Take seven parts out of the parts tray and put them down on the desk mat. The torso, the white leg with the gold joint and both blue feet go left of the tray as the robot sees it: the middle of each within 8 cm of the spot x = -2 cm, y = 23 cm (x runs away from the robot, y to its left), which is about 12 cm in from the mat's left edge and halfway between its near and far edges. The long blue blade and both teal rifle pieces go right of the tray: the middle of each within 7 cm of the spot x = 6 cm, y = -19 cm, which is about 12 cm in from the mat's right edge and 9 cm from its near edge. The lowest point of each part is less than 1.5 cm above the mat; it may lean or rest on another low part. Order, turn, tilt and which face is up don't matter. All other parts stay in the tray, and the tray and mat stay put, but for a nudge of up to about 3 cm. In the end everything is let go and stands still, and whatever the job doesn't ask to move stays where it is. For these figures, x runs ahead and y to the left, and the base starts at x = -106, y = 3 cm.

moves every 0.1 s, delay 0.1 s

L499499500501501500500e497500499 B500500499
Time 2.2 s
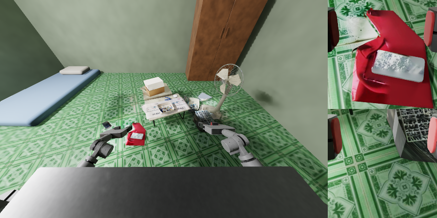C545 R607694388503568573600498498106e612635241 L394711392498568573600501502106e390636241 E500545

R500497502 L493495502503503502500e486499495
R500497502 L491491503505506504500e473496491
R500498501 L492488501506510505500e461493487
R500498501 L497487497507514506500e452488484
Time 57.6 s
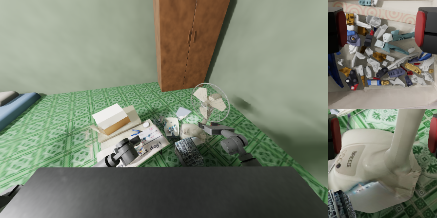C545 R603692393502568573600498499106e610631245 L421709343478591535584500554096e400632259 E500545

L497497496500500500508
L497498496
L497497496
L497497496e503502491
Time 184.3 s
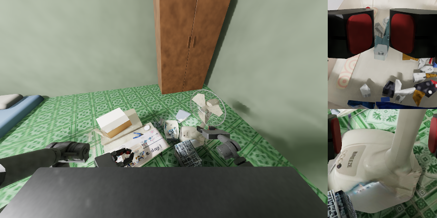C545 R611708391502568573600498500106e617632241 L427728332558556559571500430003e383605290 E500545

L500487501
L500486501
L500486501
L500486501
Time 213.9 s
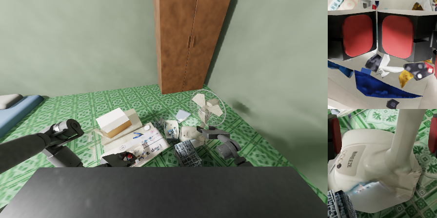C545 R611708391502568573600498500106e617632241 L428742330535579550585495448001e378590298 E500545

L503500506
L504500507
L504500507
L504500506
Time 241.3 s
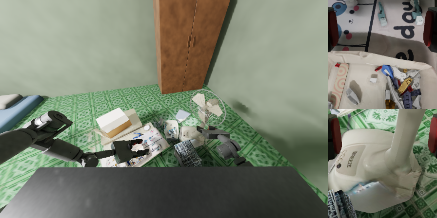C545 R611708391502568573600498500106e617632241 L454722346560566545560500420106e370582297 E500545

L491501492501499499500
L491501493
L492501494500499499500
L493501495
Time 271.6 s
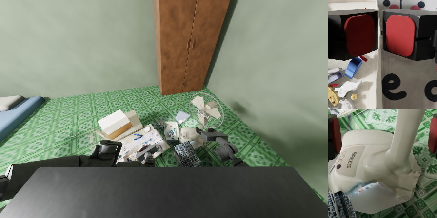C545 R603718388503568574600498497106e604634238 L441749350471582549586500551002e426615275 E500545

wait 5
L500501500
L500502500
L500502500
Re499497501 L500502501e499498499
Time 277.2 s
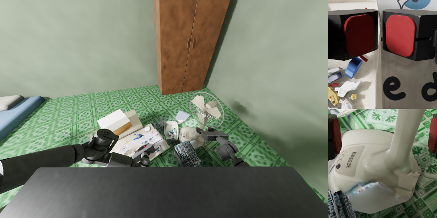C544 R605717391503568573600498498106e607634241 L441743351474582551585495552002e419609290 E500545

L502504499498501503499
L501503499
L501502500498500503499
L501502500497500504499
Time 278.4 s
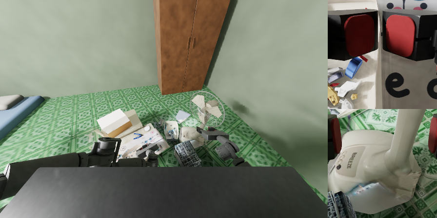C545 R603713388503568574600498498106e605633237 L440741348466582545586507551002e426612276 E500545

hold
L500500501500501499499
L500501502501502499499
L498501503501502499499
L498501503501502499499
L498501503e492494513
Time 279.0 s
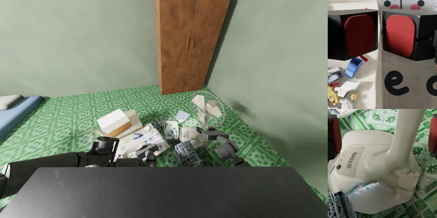C545 R603713388503568574600498498106e605633237 L441742348469583547587506548002e423612277 E500545

L498502503501501499499e493492515
L498502503501502498499
L499502503
L498502503500502499499
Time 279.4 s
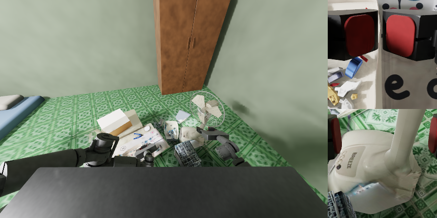C545 R603713388503568574600498498106e605633237 L440742349471583548588503547002e419611282 E500545

L499502502e495494510
L499502502e500493509
L498503501501500499499
L501503500
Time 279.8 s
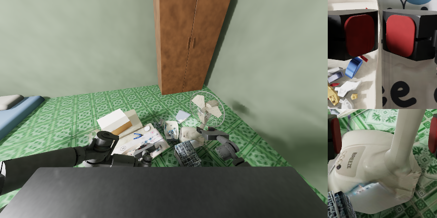C545 R603713388503568574600498498106e605633237 L438743350472582549589503545002e418609284 E500545

L502502499
L500502500
L500502500e503496504
L500502500e503495504
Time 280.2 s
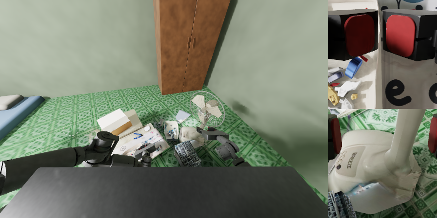C545 R603713388503568574600498498106e605633237 L439743350473582550589502545002e418609284 E500545

hold
hold
hold
hold
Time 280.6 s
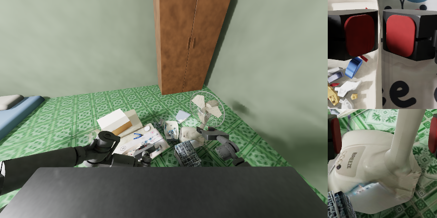C545 R603713388503568574600498498106e605633237 L438744350473582550589502545002e418609285 E500545

hold
L500501500
L500502500
L500502499
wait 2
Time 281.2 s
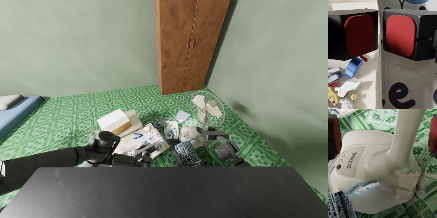C545 R603713388503568574600498498106e605633237 L438744350473582550589502545002e419609284 E500545

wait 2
L501499500
L501498500500498501499
L502496500
L503494499499500501499
L503494499
L503495499
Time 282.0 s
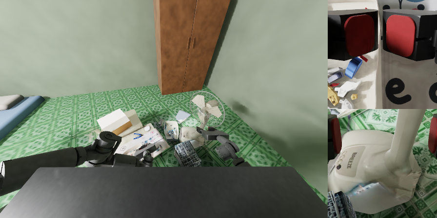C545 R603713388503568574600498498106e605633237 L440743350472582549588503547002e421608284 E500545

L503496499
L502498500499500501499
hold
hold
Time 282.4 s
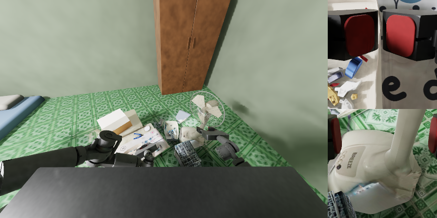C545 R603713388503568574600498498106e605633237 L441741350471582549589504546002e422607284 E500545

L500499500500501500540
L500499500500501500540
L499497500500500501540
L500495500500500501540
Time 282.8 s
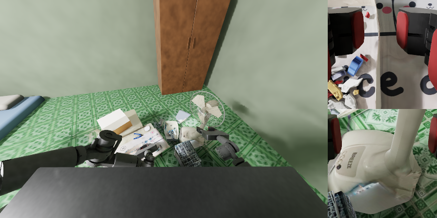C545 R603713388503568574600498498106e605633237 L442741349472583549589504545046e422607285 E500545

L500491500501500500540
L499487501501500499529
L501487501500500499526
L498487500500500500507
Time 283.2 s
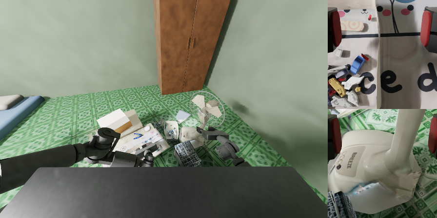C545 R603713388503568574600498498106e605633237 L442737349472583549589503545104e420605288 E500545

L496486499501500499500
L497487497
L495486499
L497492499
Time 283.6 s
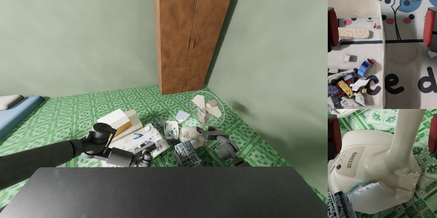C545 R603713388503568574600498498106e605633237 L441731348473583549589502545106e415602292 E500545

L494496496
L491497492501499499500
L490497491
L492497491
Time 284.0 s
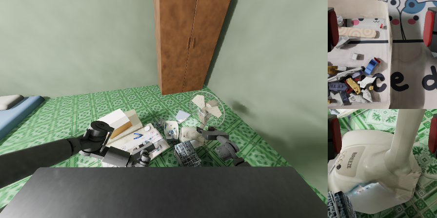C545 R603713388503568574600498498106e605633237 L438729346473583550589501546106e412601293 E500545

L495498495
L495498495500499500500
L493498494
L492498494
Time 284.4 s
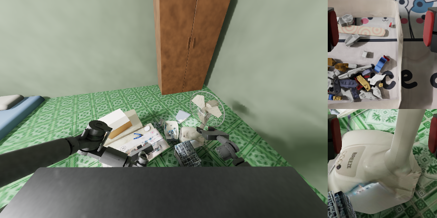C545 R603713388503568574600498498106e605633237 L435728343473583549588501547106e409601294 E500545

L494498494500499499500
L494498494
L495498496
L497499497
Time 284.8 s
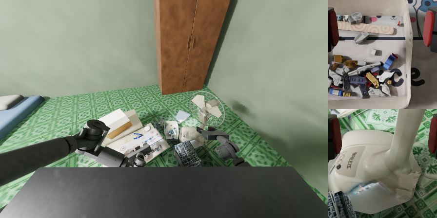C545 R603713388503568574600498498106e605633237 L433727340473583549588500548106e406601295 E500545

L497499497
L496499496
L496499497
L497499497
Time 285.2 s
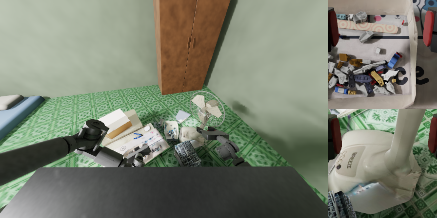C545 R603713388503568574600498498106e605633237 L432726339473583549588500548106e405601295 E500545

L497499498501499500500
L497499498
L497499498
L498500497
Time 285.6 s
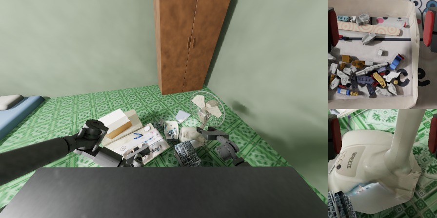C545 R603713388503568574600498498106e605633237 L430726338472582550587500549106e404601295 E500545

L497500498
L497500497
L497499497
L498499498
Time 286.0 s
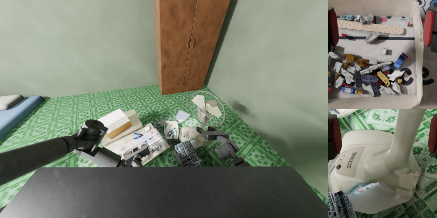C545 R603713388503568574600498498106e605633237 L429725337472582550587500549106e403601295 E500545

L498499498
L498499498
L498500498500499499500
hold
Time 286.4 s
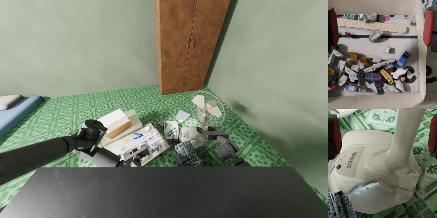C545 R603713388503568574600498498106e605633237 L428725336473582549587500549106e403601295 E500545

hold
hold
hold
L500500500497507499500
L501500500494514497500
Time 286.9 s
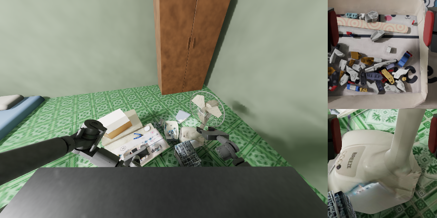C545 R603713388503568574600498498106e605633237 L428725335474583549588499548106e400600296 E500545

L501500500493516497500
L500500500493516497500
L501499500492516497500e474468514
L501499500492516498500e476468511
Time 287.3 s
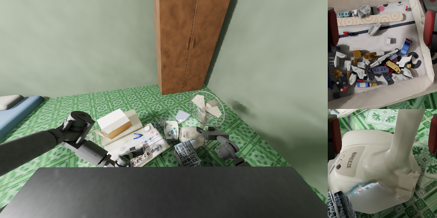C545 R603713388503568574600498498106e605633237 L428725335489589544596499526106e388590302 E500545

L501499501492516499500
L502499501492516499500
L502500499492516499500
L502500500492516500500e480487498
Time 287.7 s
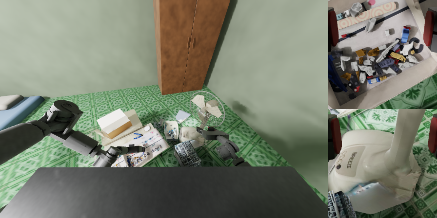C545 R603713388503568574600498498106e605633237 L429725335500594535600499502106e379578306 E500545

L501500499492515501500e483492497
L500500499492515501500
L502500499492516501500
L503500499492515502500e502491502
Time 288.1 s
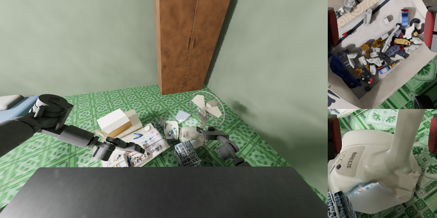C545 R603713388503568574600498498106e605633237 L429725334505597522598500478106e374572306 E500545

L502500500497513501500e492504496
L501501497501510499500
L501501497509507496500
L502500498515504494500
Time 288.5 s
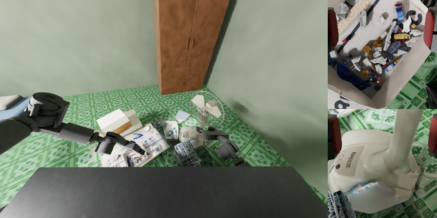C545 R603713388503568574600498498106e605633237 L431725334509598520592499461106e370573304 E500545

L503500496516504493500e456543463
L504501495512505494500e449559447
L499501498507502497500
Re505529501 L496503498505499498500
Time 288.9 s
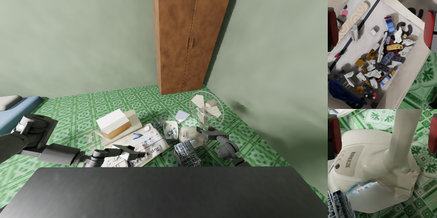C545 R602713388502568574600498498106e605634237 L433725332520591536590498456106e353590287 E500545

Re506539501 L500501499503502496500e466563446
R500502500e506544503 L499502500505503495500e473602401
R500502500e506544504 L490505497505500498500e498611393
R500503499e505534504 L486504496504499500500e504574432
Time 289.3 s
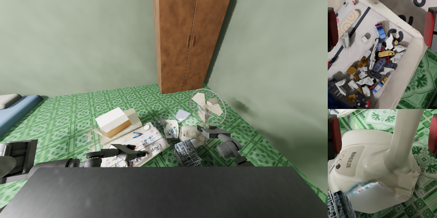C545 R604708389503568573600498498106e607635239 L438720335527588539588494453106e347607267 E500545

R500503499e504524503 L482504494e498536470
R500502500e502514502 L493505495e496512499
L499502500
hold
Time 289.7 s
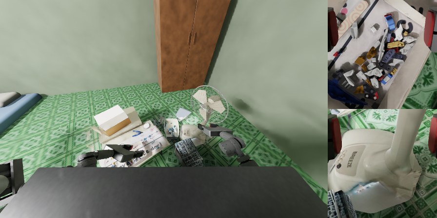C545 R607699390503568573600498498106e612633241 L437712334525588541589496454106e352613252 E500545

hold
hold
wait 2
L504501499e501502499
L513503499501502497500e503505493
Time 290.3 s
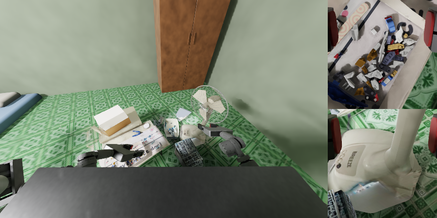C545 R607699390503568573600498498106e612633241 L437712335525588541589496454106e352614252 E500545

L523504498502503493500e503507485
L531504498503504491500e505509478
L534505497504504490500e508512471
L533503498506504489500e509512464
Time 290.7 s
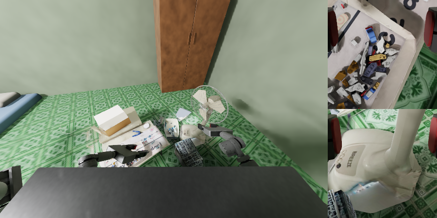C545 R607699390503568573600498498106e612633241 L447713335536583543586489449106e354617244 E500545

L527499501509503489500e510509459
L515499501510501491500e510506456
L504499500511500493500e510503454
L492498501512499495500e510499455
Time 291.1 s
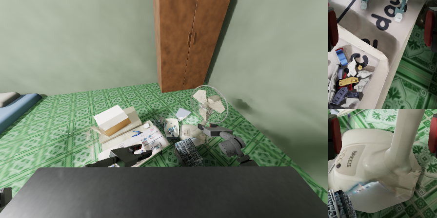C545 R607699390503568573600498498106e612633241 L457712335549570552582484445106e359620227 E500545

L482498499512498498500e509496457
L474498497512497500500e509493459
L470498496511497501500e508492464
L472498494509497502500e507492470
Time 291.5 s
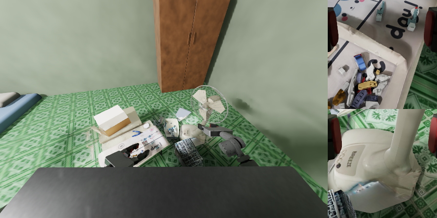C545 R607699390503568573600498498106e612633241 L448711336549558565583493445106e363618210 E500545

L478499494506497502500e505493479
L486499495503498502500e503495488
L495500498e500498496
hold
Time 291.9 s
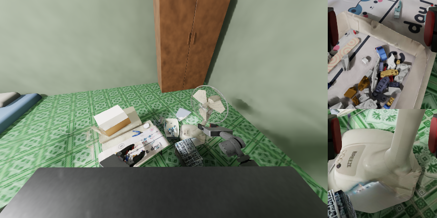C545 R607699390503568573600498498106e612633241 L440711334545554571585499447106e365616202 E500545

hold
hold
hold
L502499500e499500501
L508496501501501498500e498501503
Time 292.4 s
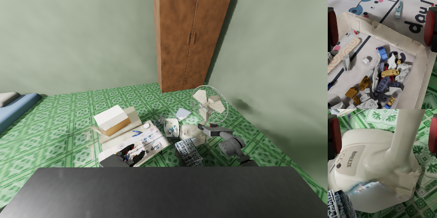C545 R607699390503568573600498498106e612633241 L440710334545554571585499447106e365616202 E500545

L517492502502503496500e495501508
L526486503502503494500e495502510
L530481504503504493500e495503512
L533478503504504492500e493503515
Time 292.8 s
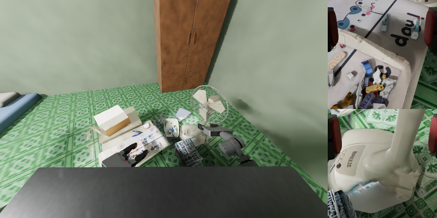C545 R607699390503568573600498498106e612633241 L449706335551549571583495444106e363617205 E500545

L534476504504504492500e493503517
L534475503503504491500e491502520
L531474503503503491500e490501522
L527475503504503492500e490501523
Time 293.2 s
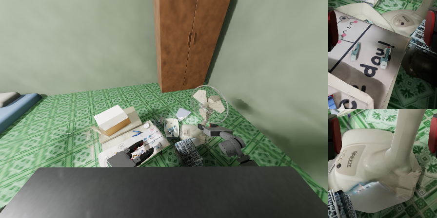C545 R607699390503568573600498498106e612633241 L464695336561538570578488439106e360617212 E500545

L520480503503502493500e490500524
L515483504502501495500e489498525
L510489504501500496500e489497526
L502497503500498497500e489496525
